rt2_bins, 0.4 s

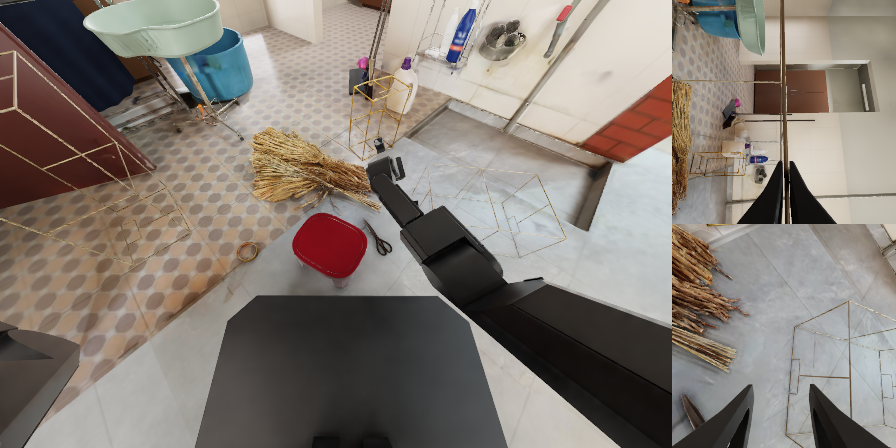R 707 -165 278, 59 -41 -69, -3 -87 49, 39. L 457 672 626, 100 -6 4, -4 2 100, 4. Base. Camera 218 26 773, 50 1 -87, 0 -100 -1

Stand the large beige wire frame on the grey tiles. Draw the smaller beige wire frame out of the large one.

0 128 128 128 128 128 128 153 128 128 128 128 128 128 255 129 144 129
